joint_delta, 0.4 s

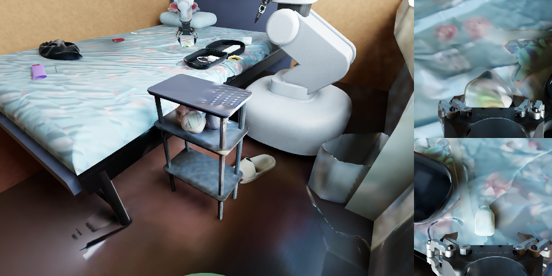R joints -78 -14 5 119 87 -20 7, 350 -360 149, 37 17 -91, 41 -91 0, 103. L joints 144 65 -61 -80 -101 4 5, 572 100 71, 33 -39 -86, -80 -60 -4, 85. Camera -347 1148 407, 47 -63 -61, -81 -59 -2

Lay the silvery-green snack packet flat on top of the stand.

R500500500500500500500501 L494496501496500503502494
